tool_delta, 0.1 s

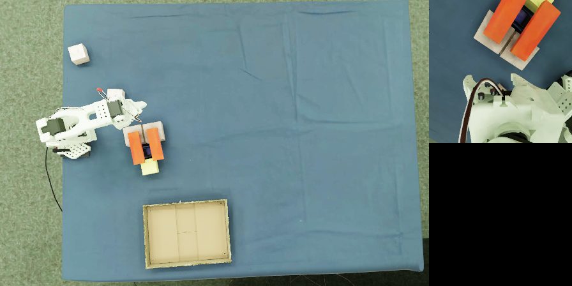R -189 1025 148, 0 100 0, -71 0 -71, 56. Camera 1113, 2 100 8, 100 -2 0

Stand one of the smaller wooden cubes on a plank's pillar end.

R492499500502501495501
